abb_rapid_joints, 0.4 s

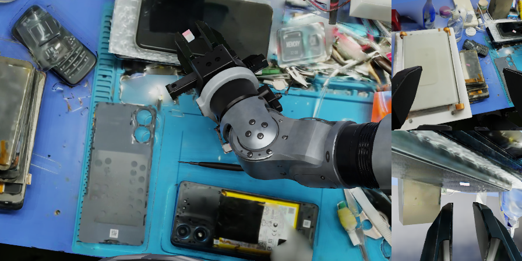R joints -89 -43 112 -12 -87 19 45, 325 -3 75, 72 41 -55, -51 86 -3, 19. L joints 61 56 110 -32 -83 63 -47, 150 288 272, 77 -27 -58, -32 -95 2, 82. Camera 147 -5 860, 9 -1 -100, 2 -100 1
T_ROB_R: MoveAbsJ [-88.7,-43.0,112.2,-11.7,-87.2,19.3,44.5], vmax, fine, tool0;
T_ROB_R: g_MoveTo 18.5;
T_ROB_L: MoveAbsJ [60.5,56.1,109.8,-31.6,-83.4,62.9,-46.8], vmax, fine, tool0;
T_ROB_L: g_MoveTo 81.7;

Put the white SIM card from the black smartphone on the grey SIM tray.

T_ROB_R: MoveAbsJ [-90.5,-44.3,112.8,-13.8,-87.7,17.6,44.9], vmax, fine, tool0;
T_ROB_R: g_MoveTo 19.8;
T_ROB_L: g_MoveTo 81.8;
